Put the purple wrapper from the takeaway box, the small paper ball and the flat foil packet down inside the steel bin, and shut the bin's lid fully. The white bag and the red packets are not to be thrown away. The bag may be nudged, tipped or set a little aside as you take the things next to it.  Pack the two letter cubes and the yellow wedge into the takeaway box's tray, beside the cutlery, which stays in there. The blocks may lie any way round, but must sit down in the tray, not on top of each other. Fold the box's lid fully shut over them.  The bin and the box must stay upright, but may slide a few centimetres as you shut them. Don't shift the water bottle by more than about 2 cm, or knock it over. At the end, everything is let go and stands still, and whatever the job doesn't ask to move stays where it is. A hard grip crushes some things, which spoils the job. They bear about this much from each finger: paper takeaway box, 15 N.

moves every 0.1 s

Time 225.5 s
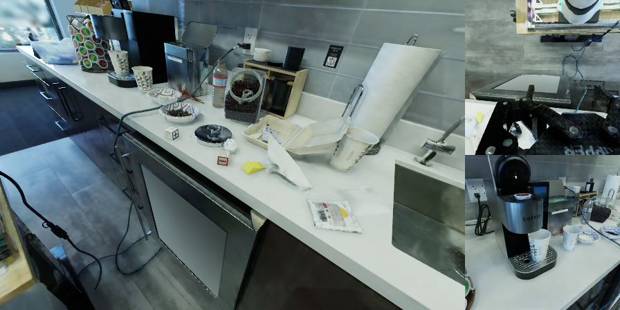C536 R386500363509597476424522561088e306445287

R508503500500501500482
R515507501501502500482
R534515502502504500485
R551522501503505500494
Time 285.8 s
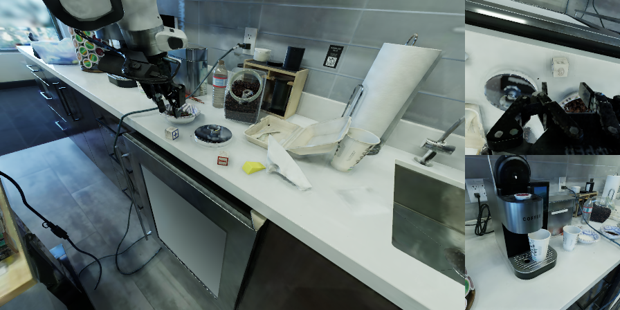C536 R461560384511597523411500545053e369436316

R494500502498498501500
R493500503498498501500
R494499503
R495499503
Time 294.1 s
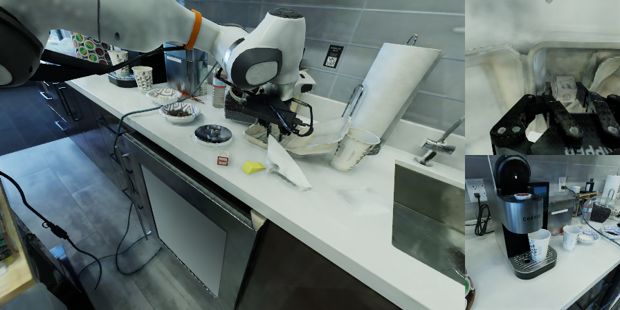C536 R546575391522593529418501558041e419503335

R496498503
R496500501
R497500500
R497500499
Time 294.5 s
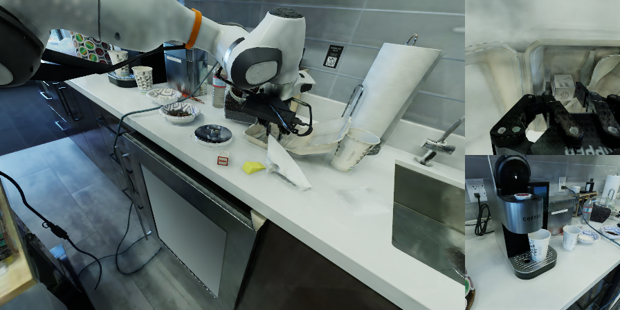C536 R546575392521593529418500558041e419503335

R498500499
hold
hold
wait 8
R499491500
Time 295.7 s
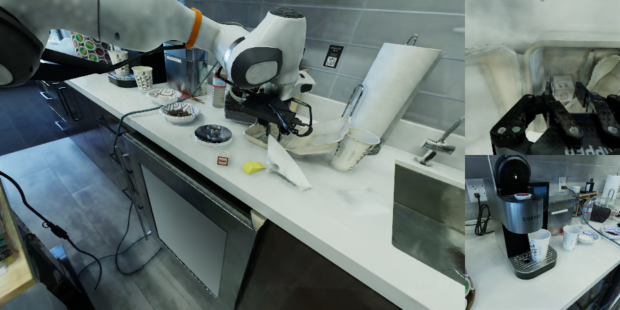C536 R546575391521593530418500558041e419503335

R499483500
R498469498500501500500
R497458496
R490458487501504500512
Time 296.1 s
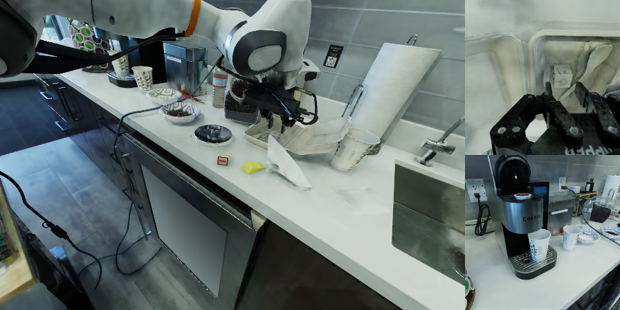C536 R547566391522593530418500558043e418498333

R483462478501506500512
R472468463501511500509
R463470451501514500500
R451478438500517499500
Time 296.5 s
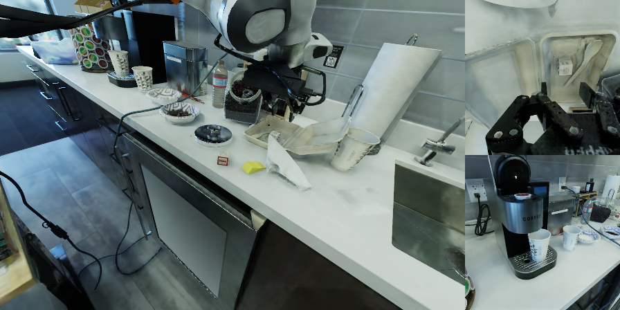C536 R546554384527591531423500564054e416485325

R437488431500519500500
R424517433500519503500
R411549439499518506500
R411574454499515508500
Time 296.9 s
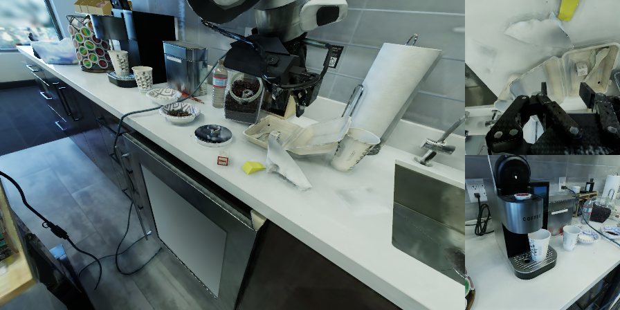C536 R538543358538588528438502578054e403463310

R419578464500513507500
R441556473500511503500
R463528475500510499500
R480506483499507498500
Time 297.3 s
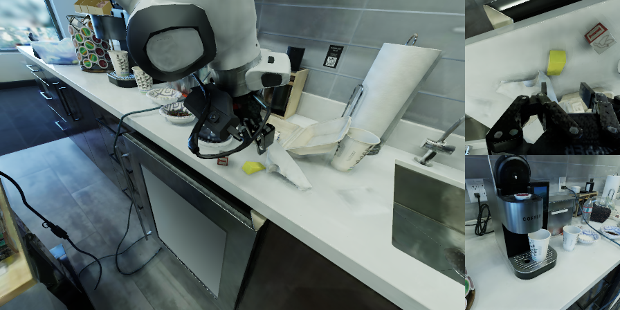C536 R522562351534591525444498583054e397457306

R489496490499506497500
R495492496500504497500
R497493498500504497500
R498495498500503497500
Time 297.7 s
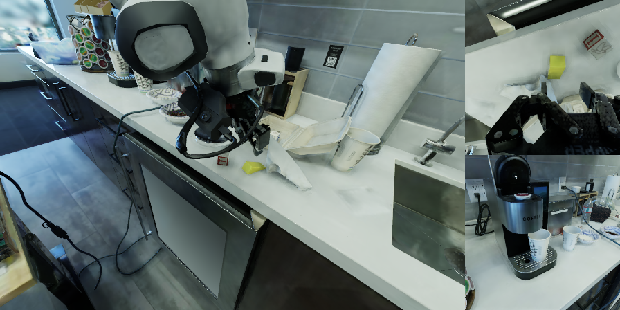C536 R520562349535590524446499584054e395455306

R499497498500503497500
R499498498500503498500
R499498499
hold
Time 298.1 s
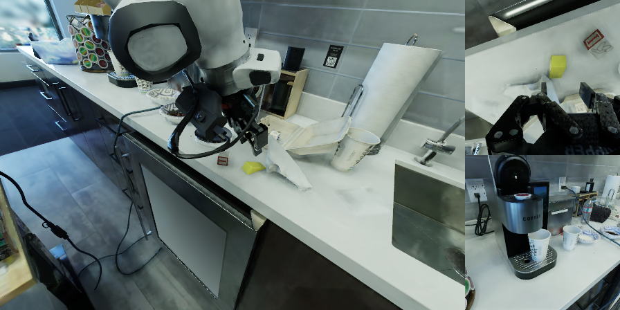C536 R520561349537590523448500585054e394454306

hold
hold
hold
R501501501
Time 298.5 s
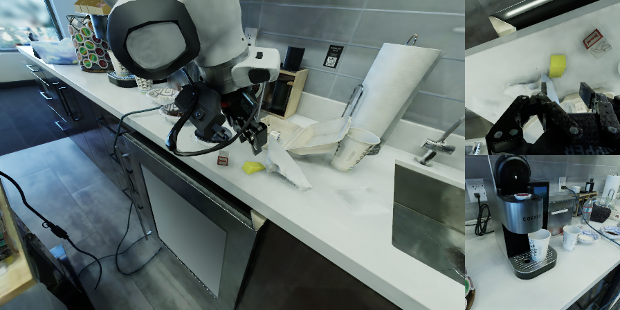C536 R519561349538590523448500586054e394454307

hold
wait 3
R503509502
R504517503500499500500
R507529505
